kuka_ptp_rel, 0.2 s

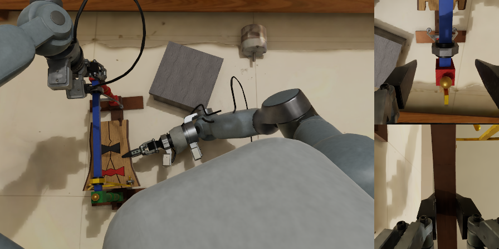R joints -34 75 -70 40 -69 14 63, 293 144 134, 8 100 1, -6 -1 100, 20. L joints -47 -61 101 -93 19 -45 44, 473 130 359, 0 0 -100, 33 94 0, 67. Camera 93 13 1203, 20 -9 -98, -41 -91 0

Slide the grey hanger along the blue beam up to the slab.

R: PTP_REL {A1 -0.05, A2 -0.03, A3 0.02, A4 0.05, A5 -0.06, A6 0.01, A7 -0.05}
R: GRIP(0.0)
L: PTP_REL {A1 1.04, A2 -0.13, A3 0.03, A4 0.34, A5 1.14, A6 0.46, A7 -0.65}
L: GRIP(57.6)
